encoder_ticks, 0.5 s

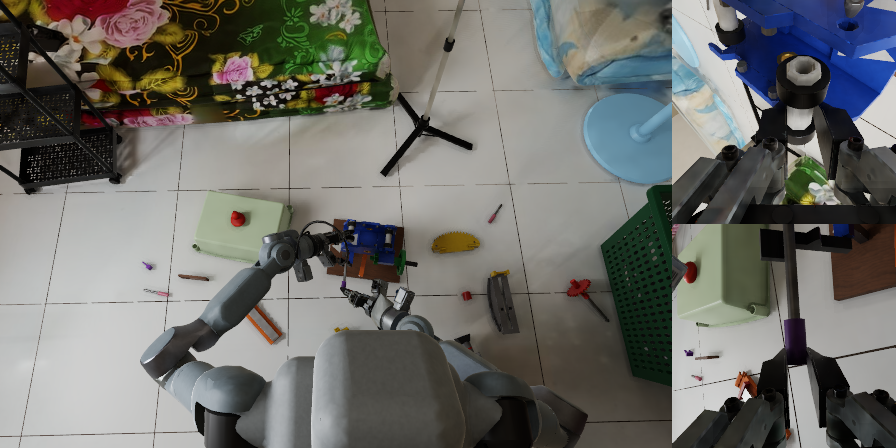R joints -71 51 -19 110 86 -6 23, 306 23 171, 49 59 -64, -8 -70 -71, 14. L joints 46 -53 16 -91 85 -28 13, 481 4 197, 42 -67 -60, 9 69 -71, 17. Camera 59 51 1515, 32 0 -95, 0 -100 0
1240,2629,1827,3305,3030,1981,2310,14,2571,1444,2233,1017,3015,1726,2196,17

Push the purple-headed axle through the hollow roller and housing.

1239,2630,1827,3305,3029,1982,2310,0,2571,1445,2240,1028,3021,1730,2184,2
